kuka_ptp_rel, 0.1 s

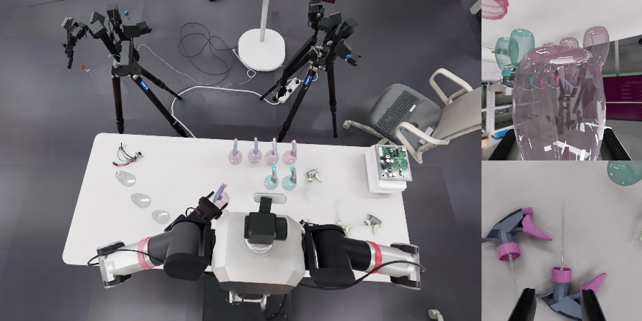R joints 7 -79 63 -117 62 24 0, 85 -270 83, 41 35 -84, 72 -69 7, 39. L joints 17 67 -43 -132 88 -26 -24, 195 162 233, 73 -54 -42, 59 81 0, 70. Camera -6 52 1386, 32 2 -95, 5 -100 0

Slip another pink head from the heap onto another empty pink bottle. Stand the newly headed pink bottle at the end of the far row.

R: PTP_REL {A1 0.02, A2 -0.13, A3 0.35, A4 -0.09, A5 -0.65, A6 0.61, A7 0.28}
R: GRIP(38.2)
L: GRIP(29.9)
